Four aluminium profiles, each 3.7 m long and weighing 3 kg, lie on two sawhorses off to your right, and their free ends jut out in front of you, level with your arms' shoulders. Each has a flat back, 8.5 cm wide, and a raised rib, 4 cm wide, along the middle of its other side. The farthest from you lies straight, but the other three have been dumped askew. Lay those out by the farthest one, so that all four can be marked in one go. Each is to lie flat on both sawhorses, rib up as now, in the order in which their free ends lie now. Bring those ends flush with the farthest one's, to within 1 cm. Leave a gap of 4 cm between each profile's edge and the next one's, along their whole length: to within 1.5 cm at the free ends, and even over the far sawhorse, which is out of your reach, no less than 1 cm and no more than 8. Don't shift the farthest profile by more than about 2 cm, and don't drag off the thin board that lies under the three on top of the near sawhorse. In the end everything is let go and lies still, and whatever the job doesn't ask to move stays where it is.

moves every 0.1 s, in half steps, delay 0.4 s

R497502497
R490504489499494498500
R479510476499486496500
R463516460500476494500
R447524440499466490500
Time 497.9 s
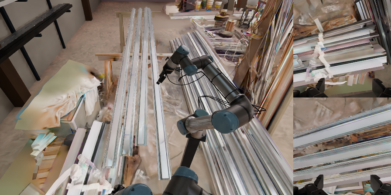C542 R523687505455588516472503404088 L460688296455588515470501405088

R433530420500456487500
R423538396499446485500
R414546371500438483500
R410554347502430480500
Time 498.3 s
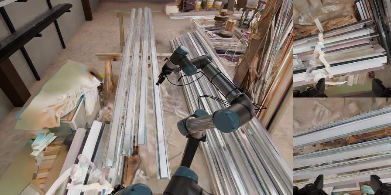C542 R521688502456589514476503403088 L460688296455588515470501405088

R407562323503424480500
R411570296505418479500
R421578271507412478500
R435584249509408478500
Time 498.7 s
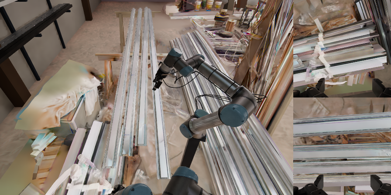C542 R512693491459591504497503400088 L460688296455588515470501405088

R455566302509428482500
R470570290509428482500
R488576275511426483500
R505586246513418483500
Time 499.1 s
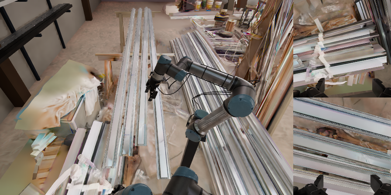C542 R501701468468594493531504405088 L460688296455588515470501405088

R510568295512434485500
R526574281512430487500
R547578273514428486500
R568588255517422488500
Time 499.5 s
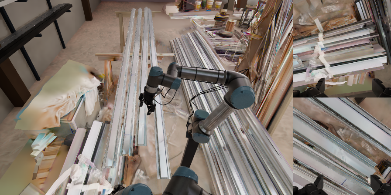C542 R497710442479597488559503420088 L460688296455588515470501405088

R561570307514438491500
R575572306514436491500
R588574312514438493500
R604576308514436493500
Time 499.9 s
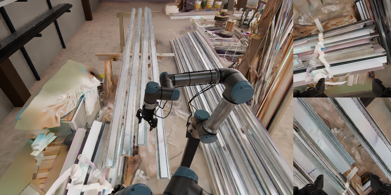C542 R500719415489599488581503441088 L460688296455588515470501405088

R614578313515436495500
R616572330515440495500
R608564356513448495500
R593552386511458496500
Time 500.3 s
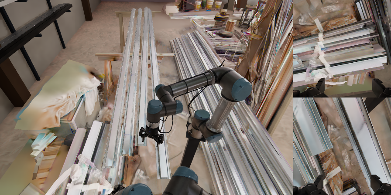C542 R509728390495600492594502465088 L460688296455588515470501405088

R569538418508470497500
R545524448504480499500
R525514470503488501500
R514506485501494502500
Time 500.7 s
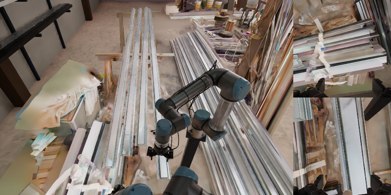C542 R522737369499600498599500490088 L460688296455588515470501405088

R506502492
R502502495
hold
hold
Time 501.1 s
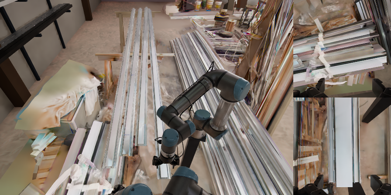C542 R529741362500600500600500500088 L460688296455588515470501405088

hold
hold
hold
hold
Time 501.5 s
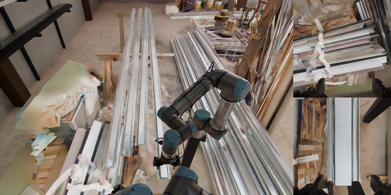C542 R529741361499600500600501501088 L460688296455588515470501405088

R498512501500500500478
R496522499500500500478
R496534499500500500478
R493542498
R493544498500500500487
R493546498
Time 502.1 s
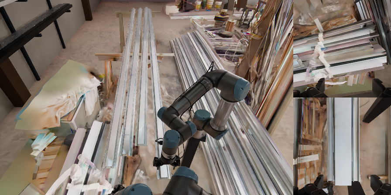C542 R529742361499600500600501501088 L460688296455588515470501405088

R493548498
R493548498
R493548498
R493548498
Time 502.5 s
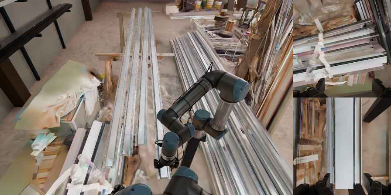C542 R529746361499600500600501500066 L460688296455588515470501405088

R496536499500500500460
R496524499500500500460
R498514501500500500460
R498506501
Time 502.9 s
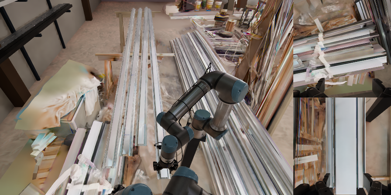C542 R528752360499600500600501500066 L460688296455588515470501405088

R498504501500500500460
R500502500501500497460
R500502500501500497460
R501500502499500498460
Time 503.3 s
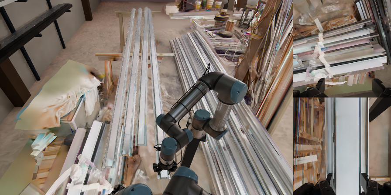C542 R527755360499600500600501500049 L460688296455588515470501405088

hold
hold
hold
hold
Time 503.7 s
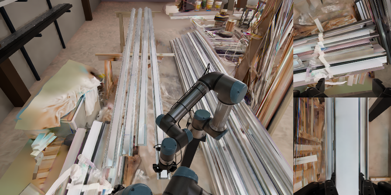C542 R527756360500600501600500500042 L460688296455588515470501405088

R500504500
R500510500
R494510500
R485508501
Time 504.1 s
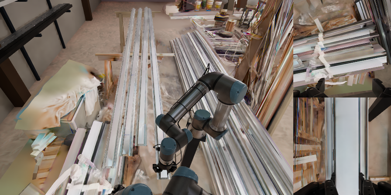C542 R527756360500600500600500500042 L460688296455588515470501405088

R479506501501502502490
R475502500
R473500501
R471498502501502502490
R470498500
R470496500500502500490
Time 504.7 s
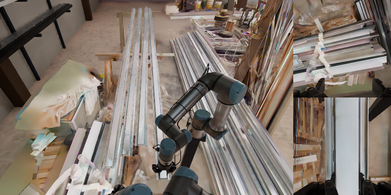C542 R526757360500600500600500500042 L460688296455588515470501405088

R477488500
R483478500
R489472500
R496466499
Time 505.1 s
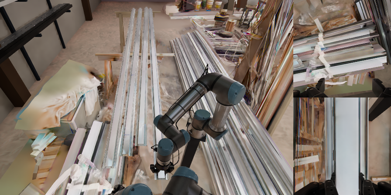C542 R523758360500600500600500499042 L460688296455588515470501405088

R498462501
R500460500
R500454500
R500448500
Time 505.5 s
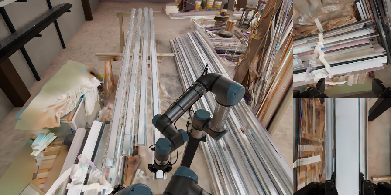C542 R521756360500600500600500499042 L460688296455588515470501405088

R497458499
R496464499
R495474498
R497480497
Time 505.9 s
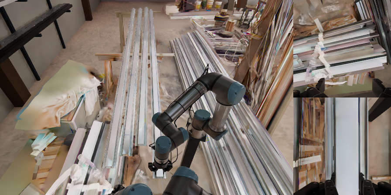C542 R521752360501600501600499499042 L460688296455588515470501405088

R497484497
R497486497
R497488497
R497492497
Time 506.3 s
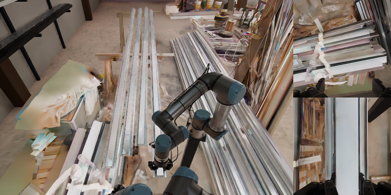C542 R521749361501600501600499499042 L460688296455588515470501405088

R497494499
hold
hold
hold
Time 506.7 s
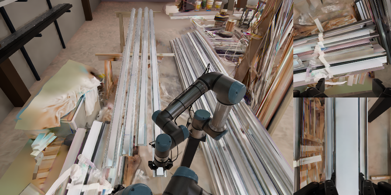C542 R521748360501600501600499499042 L460688296455588515470501405088

hold
hold
R503502501
R506502504
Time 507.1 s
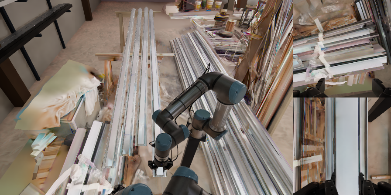C542 R521747360500600500600500499042 L460688296455588515470501405088

R509502507
R514502510
R515502514
R516502516
R517502517
R515502518
R515502518
R515502518
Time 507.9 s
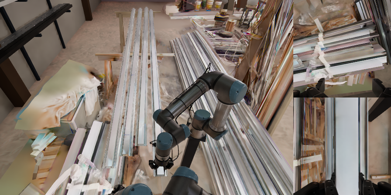C542 R522746361500600500600500499042 L460688296455588515470501405088

R515504518
R517504517
R517504517
R516504516
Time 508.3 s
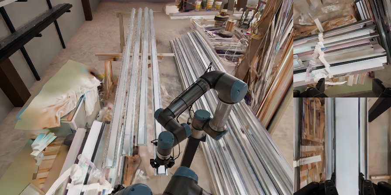C542 R523746362500600500600500499042 L460688296455588515470501405088

R514504516
R514504516
R515504518
R515504518
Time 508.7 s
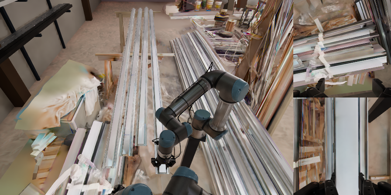C542 R525746364500600500600500499042 L460688296455588515470501405088

R517506517
R517506517
R517506517
R515504518
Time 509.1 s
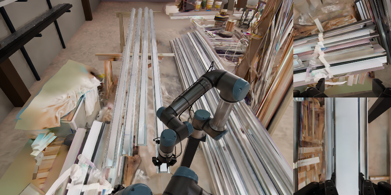C542 R527746365500600500600500499042 L460688296455588515470501405088

R515504518
R515504518
R515504518
R516504516502498499490
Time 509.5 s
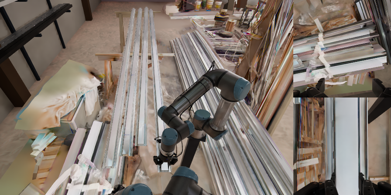C542 R528746367500600500600500499042 L460688296455588515470501405088

R516504516
R516504516
R517506517
R517508517
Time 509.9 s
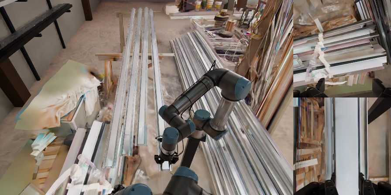C542 R530746368500600500600500499042 L460688296455588515470501405088

R515508518
R515510518
R515510518
R515510518
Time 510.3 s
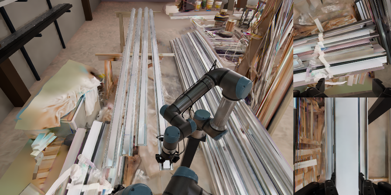C542 R531746370499600500600501500042 L460688296455588515470501405088

R517510517
R517510517
R516510516
R514510516
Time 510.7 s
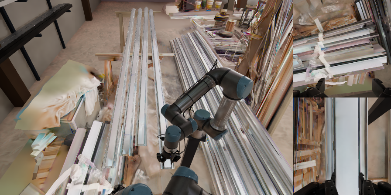C542 R533747371499600500600501500042 L460688296455588515470501405088

R511508513
R511508513
R511508513
R511508513
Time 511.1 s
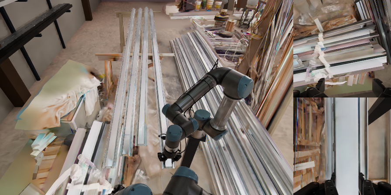C542 R535747373499600500600501500042 L460688296455588515470501405088

R511508513
R511508513
R510508511
R508508512
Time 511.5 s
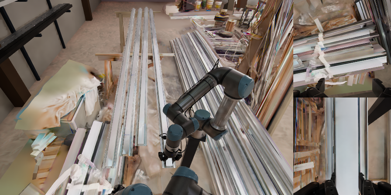C542 R536748374499600500600501500042 L460688296455588515470501405088

R507508508
R505510507
R504512505
R504512505
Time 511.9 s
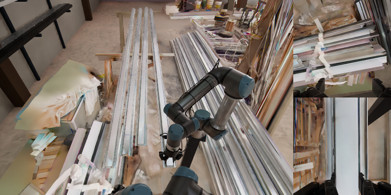C542 R537748375499600500600501500042 L460688296455588515470501405088

R502514506
R502514506
R501514504
R501514504
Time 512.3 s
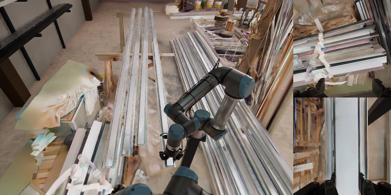C542 R537748375499600500600501500042 L460688296455588515470501405088

R501514504
R503516503
R503514503
R503512503
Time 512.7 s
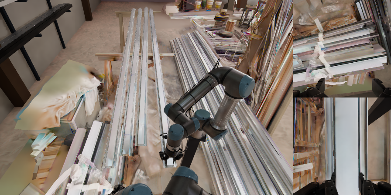C542 R537749376499600500600501500042 L460688296455588515470501405088

R503510503
R503508503
R503508503
R503506503
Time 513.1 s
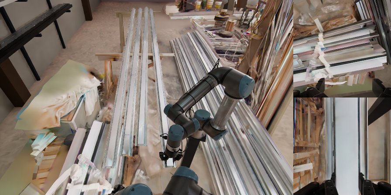C542 R537750376499600500600501500042 L460688296455588515470501405088

R503506503
R503506503
R501504504
R501502504
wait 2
